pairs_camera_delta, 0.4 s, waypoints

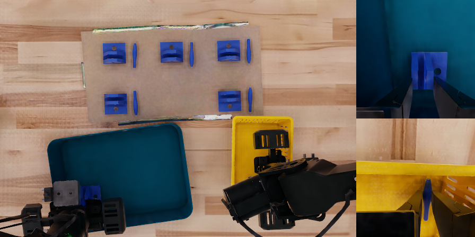R 171 118 845, -1 11 99, 5 99 -11, 8. L -185 167 827, -1 -19 98, 100 -7 0, 20. Camera 857, 0 3 -100

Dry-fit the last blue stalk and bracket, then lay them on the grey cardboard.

R: position x=-1 y=+1 z=-6 rotation rx=+0.1 ry=-0.5 rz=+0.1 grip=-8 | L: position x=+0 y=+0 z=-7 rotation rx=+0.2 ry=+0.0 rz=-0.3 grip=-12
